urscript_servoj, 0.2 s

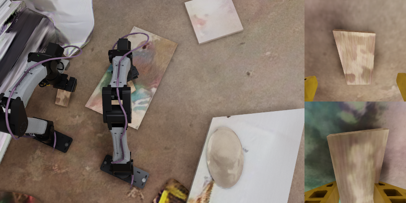R joints 24 122 91 -59 0 -27, 365 -17 27, 0 0 -100, 78 -63 0, 36. L joints 10 79 52 -63 0 -1, 210 219 79, -1 1 -100, 20 -98 -1, 94. Camera -55 -325 1353, 27 12 -96, 41 -91 0
servoj([0.4173, 2.1304, 1.5902, -1.0365, 0.0001, -0.4664]) # right
rq_move(159) # right
servoj([0.1768, 1.3826, 0.9094, -1.1046, -0.0085, -0.0200]) # left
rq_move(2) # left

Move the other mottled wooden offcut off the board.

servoj([0.2517, 2.1060, 1.7170, -1.1695, 0.0042, -0.7692]) # right
rq_move(255) # right
servoj([0.1119, 1.4937, 0.9951, -1.0883, 0.0146, -0.2615]) # left
rq_move(0) # left
